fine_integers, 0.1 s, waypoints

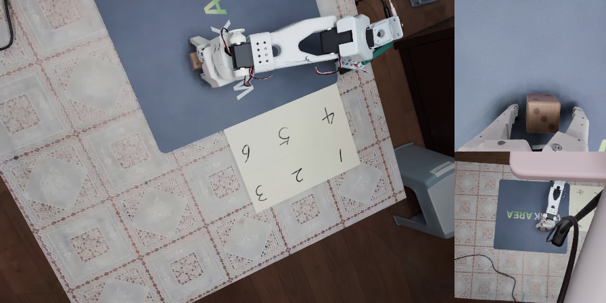R 289 -74 16, 19 -7 -98, -7 -100 6, 55. Camera 398 -40 622, -15 21 -97, -90 38 22
28871,-7352,1557,30586,-966,2955,5505

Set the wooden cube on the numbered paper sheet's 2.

28893,-7622,1413,30586,-966,2955,5191
